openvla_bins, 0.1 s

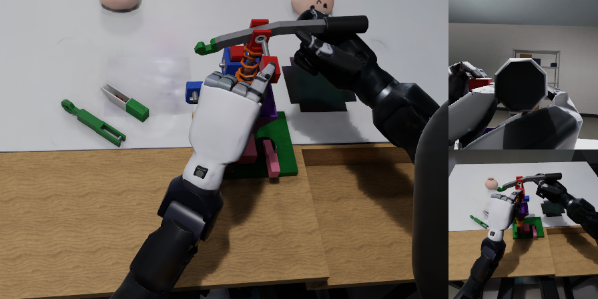R 102 -170 720, -83 -15 -54, -15 -87 47, 9, tips -4 100 166, -3 130 182, -16 93 120, -33 96 122, -55 97 120. L 59 -97 679, 52 -67 53, 15 -54 -83, 18, tips 0 113 158, 0 155 167, 8 104 106, 27 105 107, 46 109 110. Camera 849, 13 -54 -83

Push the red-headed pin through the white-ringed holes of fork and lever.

128 128 128 128 128 128 0 128 128 128 128 128 128 128 128 128 128 128 128 128 128 128 128 128 128 128 128 128 0 128 128 128 128 128 128 128 128 128 128 128 128 128 128 128
